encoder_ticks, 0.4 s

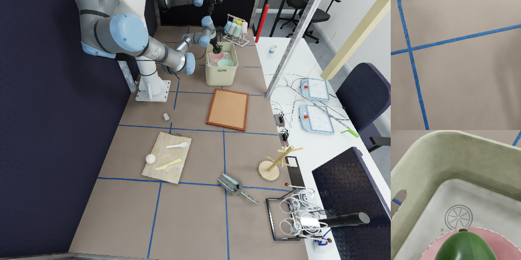R joints 26 -4 41 -60 92 46, 533 318 211, 33 33 -88, 51 -85 -13, 59. L joints -86 -90 -114 -71 -136 6, 467 690 317, 0 0 -100, -21 -98 0, 87. Camera 425 -1094 1037, -3 56 -83, 100 6 0
2339,2004,2516,1362,3100,2577,59,1069,1022,747,1242,504,2111,87

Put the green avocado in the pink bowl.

2334,2005,2473,1401,3095,2579,19,1069,1022,747,1242,504,2111,88
